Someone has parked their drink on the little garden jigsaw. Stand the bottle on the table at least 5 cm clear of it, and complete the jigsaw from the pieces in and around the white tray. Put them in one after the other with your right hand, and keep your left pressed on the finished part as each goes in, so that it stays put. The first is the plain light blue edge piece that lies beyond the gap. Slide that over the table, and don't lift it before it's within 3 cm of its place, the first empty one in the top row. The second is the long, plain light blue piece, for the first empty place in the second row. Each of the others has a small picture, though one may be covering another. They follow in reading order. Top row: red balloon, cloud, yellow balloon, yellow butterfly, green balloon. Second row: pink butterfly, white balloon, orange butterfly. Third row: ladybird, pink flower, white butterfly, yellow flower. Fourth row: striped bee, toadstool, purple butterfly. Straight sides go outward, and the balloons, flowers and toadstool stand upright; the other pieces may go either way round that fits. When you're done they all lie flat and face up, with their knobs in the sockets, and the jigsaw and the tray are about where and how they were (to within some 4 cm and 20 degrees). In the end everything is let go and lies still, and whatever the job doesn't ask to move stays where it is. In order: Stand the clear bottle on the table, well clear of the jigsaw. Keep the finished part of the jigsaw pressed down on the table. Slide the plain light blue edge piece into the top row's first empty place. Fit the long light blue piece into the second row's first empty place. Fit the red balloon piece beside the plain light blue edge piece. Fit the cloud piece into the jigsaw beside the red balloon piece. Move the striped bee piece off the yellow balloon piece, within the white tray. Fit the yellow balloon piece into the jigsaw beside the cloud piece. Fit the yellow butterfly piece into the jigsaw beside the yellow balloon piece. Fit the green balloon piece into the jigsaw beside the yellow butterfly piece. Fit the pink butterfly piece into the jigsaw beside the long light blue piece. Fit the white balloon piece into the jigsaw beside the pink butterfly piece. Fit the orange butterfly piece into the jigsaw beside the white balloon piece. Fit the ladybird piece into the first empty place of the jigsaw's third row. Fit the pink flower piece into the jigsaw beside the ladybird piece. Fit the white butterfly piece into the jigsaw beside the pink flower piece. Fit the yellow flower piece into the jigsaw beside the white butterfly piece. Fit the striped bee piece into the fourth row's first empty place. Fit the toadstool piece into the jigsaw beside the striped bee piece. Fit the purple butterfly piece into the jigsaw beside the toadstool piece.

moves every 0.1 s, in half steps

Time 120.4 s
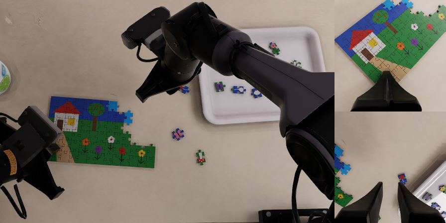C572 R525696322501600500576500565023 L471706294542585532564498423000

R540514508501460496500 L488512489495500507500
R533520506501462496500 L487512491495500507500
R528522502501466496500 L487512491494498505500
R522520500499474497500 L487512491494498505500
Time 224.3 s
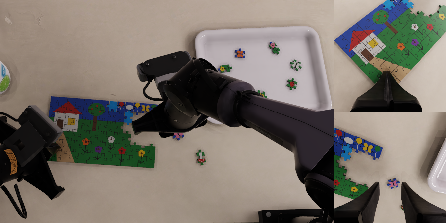C572 R526700302502600499595499531033 L471706294541585532564498423000

R516504484500474500500 L488512489494500505500
R514506487502470501500 L488512489495500507500
R512506489502470501500 L487510491495500507500
R507510493500474500500 L487510491495500507500
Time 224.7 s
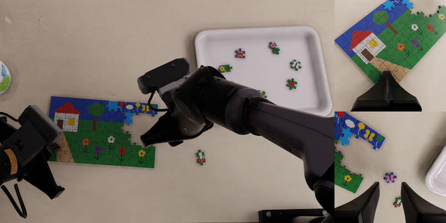C572 R529701300501600500589499546033 L471706294541585532564498423000

R504514498500478500500 L487510491495498507500
R502518501501480498500 L487510491495500507500
R502522501501480498500 L487510491495500507500
R503520499499488497500 L488510489494500505500
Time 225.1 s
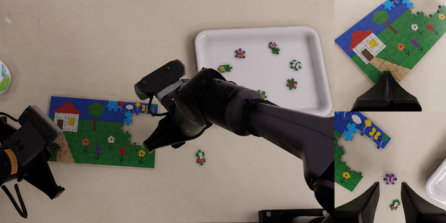C572 R529702300500600501583499555033 L471706294541585532564498423000

R502516497498492499500 L488510489494500505500
R503514495 L488512489494500505500
R503512495 L488512489495500507500
R504510498 L487510491495500507500
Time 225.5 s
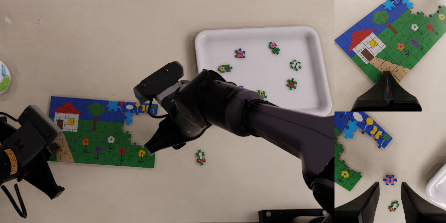C572 R529703300500600501582499558033 L471706294541585532564498423000

R504510498 L487510491495500507500
R502508497 L487510491495500507500
R501506498 L488510489495500507500
L487510491495500507500
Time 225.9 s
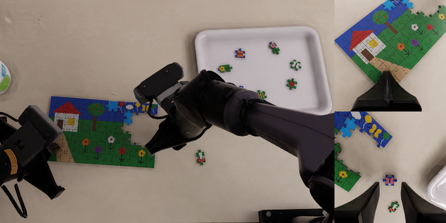C572 R529704300501600500582499558033 L471706294541585532564498423000

L487510491494498505500
L487512491494498505500
L488512489494500505500
L488510489495500507500
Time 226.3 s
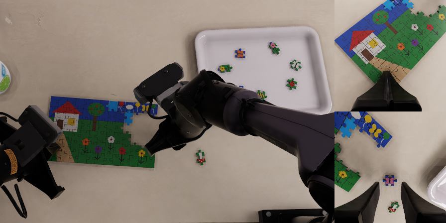C572 R529704300501600500582499558033 L471706294541585532564498423000

L488510489495500507500
R498508499 L487510491495500507500
R498516499 L487510491494500505500
R498520499 L487510491494500505500
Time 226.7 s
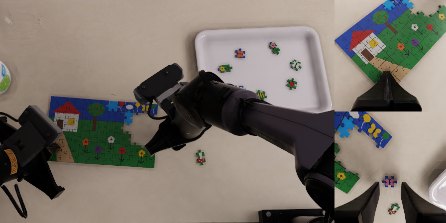C572 R529705300501600500582499558033 L471706294541585532564498423000

R498520499 L488510489494500505500
R497516498 L488512489495500507500
R497514498 L488512489495500507500
R497510498 L487510491495498507500
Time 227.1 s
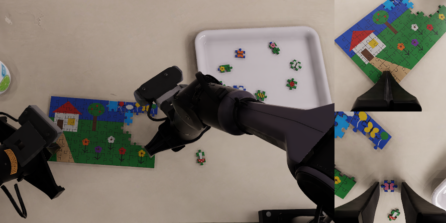C572 R529708300501600500582499557033 L471706294541585532564498423000

R497504498 L487510491495498507500
R497504498500500500484 L487510491494500505500
R497504498500500500484 L487510491494500505500
R498504499500500500492 L488510489494500505500
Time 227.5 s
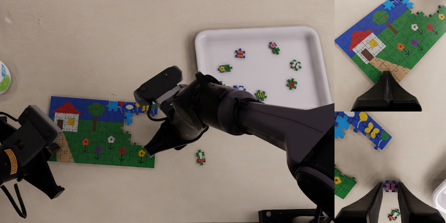C572 R529708300501600500582499557023 L471706294542585532564498423000

R498504499501500498495 L488510489495500507500
R498504499501500498495 L488512489495500507500
R498504499500500500495 L487512491495500507500
R498494499500500500505 L487510491495498507500
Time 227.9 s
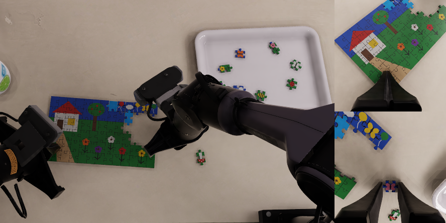C572 R529708300501600500582499557023 L471706294541585532564498423000

R498486499 L487510491495498507500
R498470499 L487510491495500507500
R498452499 L487510491494498505500
R482448505500512500500 L487510491494498505500
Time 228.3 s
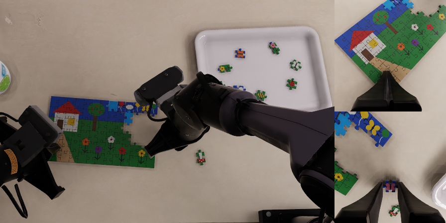C572 R529706299501600499583499556023 L471706294541585532564498423000

R466450513502526501500 L488510489494500505500
R442462521502534501500 L488510489494500505500
R427470525502536501500 L488512489494500505500
R431480523500530500500 L488512489495500507500
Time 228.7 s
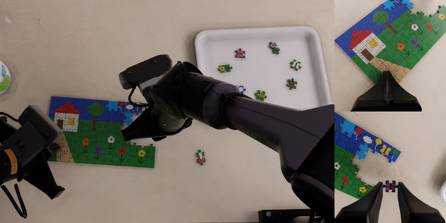C572 R519702302500600500591500540023 L471706294541585532564498423000

R432486521500528500500 L488510489495500507500
R436486519500526500500 L487510491495500507500
R440486519500526500500 L487510491494500505500
R458484515501520498500 L487510491494498505500
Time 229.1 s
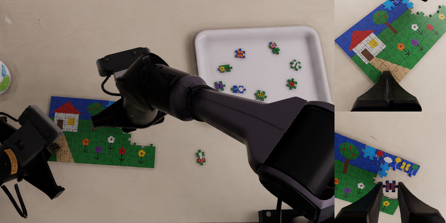C572 R508702305500600499596500527023 L471706294541585532564498423000

R466490513501522498500 L488510489494500505500
R472496512501524498500 L488510489495500507500
R475498512500524500500 L488512489495500507500
R484492509500516500500 L487512491495500507500
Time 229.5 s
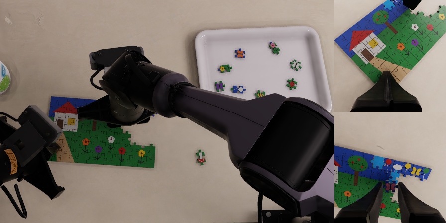C572 R503704306500600499599500514023 L471706294541585532564498423000

R497492508501520498500 L487510491495500507500
R504494508500526500500 L487510491495500507500
R507496507500526500500 L487510491495500507500
R509498508500522500500 L487510491494498505500
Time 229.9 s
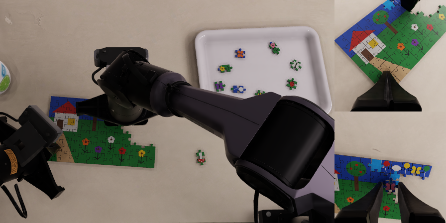C572 R503705306501600499600499502023 L471706294541585532564498423000

R513500509501518498500 L487510491494498505500
R516502511501518498500 L487510491494500505500
R515498510500512500500 L488512489495500507500
R510494510502506501500 L488512489495500507500
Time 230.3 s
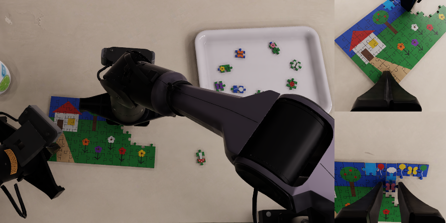C572 R504706307501600498600499494023 L471706294541585532564498423000

R509492508 L487510491495500507500
R505490506 L487510491494498505500
R505488506 L487510491494498505500
R505488506 L488510489495500507500
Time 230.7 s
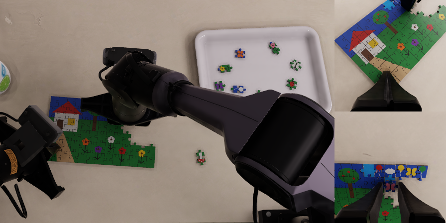C572 R505707307501600499600499494023 L471706294541585532564498423000

R504488505 L488510489495500507500
R502488504 L487510491494500505500
R501490503 L487510491494500505500
R501494503 L488512489494500505500
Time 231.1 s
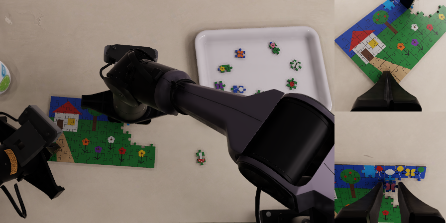C572 R505706307500600499600500493023 L471706294542585532564498423000

L488512489495500507500
L487510491495498507500
L487510491495498507500
L487510491495498507500
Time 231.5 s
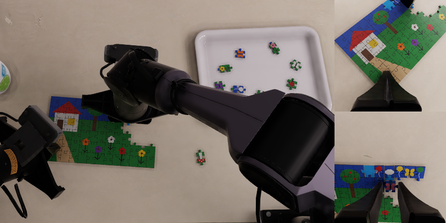C572 R505705308500600499600500493023 L471706294541585532564498423000

L487510491494500505500
L487510491494500505500
L488510489494500505500
L488510489495500507500
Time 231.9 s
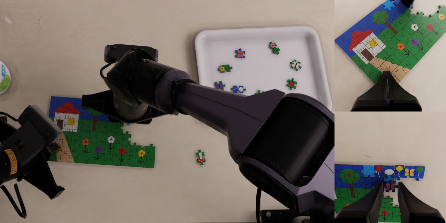C572 R505705308500600499600500493023 L471706294542585532564498423000

L488512489495498507500
R506502499 L487512491495498507500
R510504500 L487510491494500505500
R514508497 L487510491494500505500
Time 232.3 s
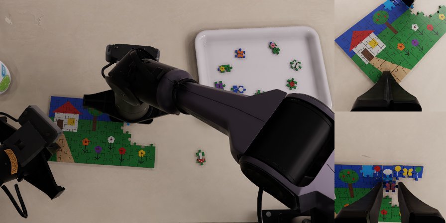C572 R506705307501600499600499493023 L471706294541585532564498423000

R515510496 L488510489494500505500
R514512497 L488510489495500507500
R510510500 L487510491495500507500
R506506499 L487510491495500507500
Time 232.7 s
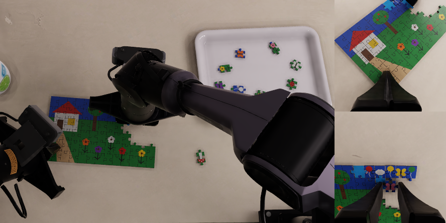C572 R508706307501600499600499492023 L471706294541585532564498423000

R503504499 L487512491495498507500
L488512489495500507500
L487510491495500507500
L487510491494500505500
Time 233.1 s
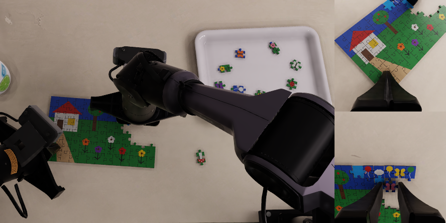C572 R509706307501600499600499493023 L471706294541585532564498423000

L487510491494498505500
L488510489494500505500
L488510489495500507500
L488510489495500507500
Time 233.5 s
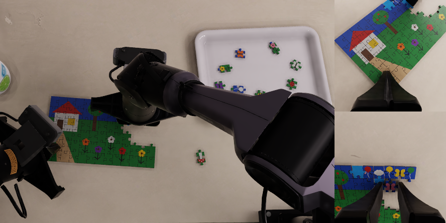C572 R509707307501600499600499493023 L471706294541585532564498423000

L487510491495500507500
L485512490494498505500
L487512491494498505500
L488510489495500507500
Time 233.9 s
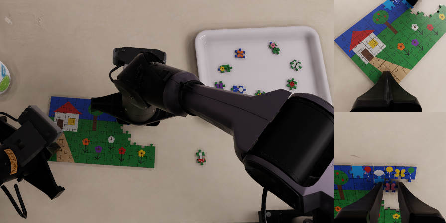C572 R509707307501600499600499493023 L471706294541585532564498423000

R490496500 L488510489495500507500
R482492502 L487510491495500507500
R478490504 L487510491494500505500
R479492502 L487510491494500505500
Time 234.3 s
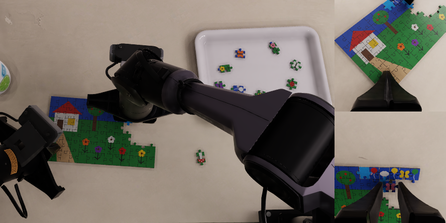C572 R507705308499600501600501494023 L471706294541585532564498423000

R488500496 L488512489494500505500
R495504494 L488512489495500507500
R500508493 L488510489495500507500
R505510493 L487510491495500507500
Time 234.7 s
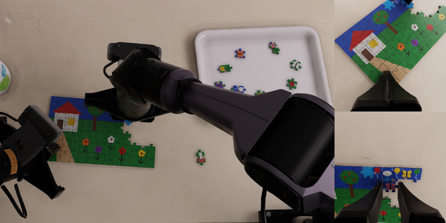C572 R506705308499600501600501494023 L471706294541585532564498423000

R510512492 L487510491495498507500
R516516491 L487510491495498507500
R513514492 L487510491495500507500
R507508497 L487510491494500505500
